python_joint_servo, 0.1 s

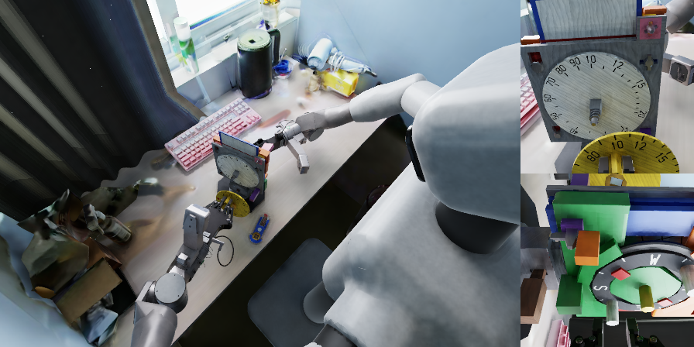R joints 60 38 -107 -58 -47 -35 -58, 468 -47 105, 21 98 2, 0 -2 100, 21. L joints -81 70 128 -108 -59 -31 -15, 374 105 142, 37 -90 -21, -93 -37 -4, 11. Camera 91 256 798, 37 -36 -85, -69 -72 0
right.servo_j([1.051, 0.665, -1.868, -1.009, -0.818, -0.605, -1.013])
right.gripper.move(0.021)
left.servo_j([-1.419, 1.226, 2.238, -1.885, -1.029, -0.546, -0.268])
left.gripper.move(0.011)

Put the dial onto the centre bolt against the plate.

left.servo_j([-1.382, 1.160, 2.220, -1.809, -1.018, -0.655, -0.260])
left.gripper.move(0.000)
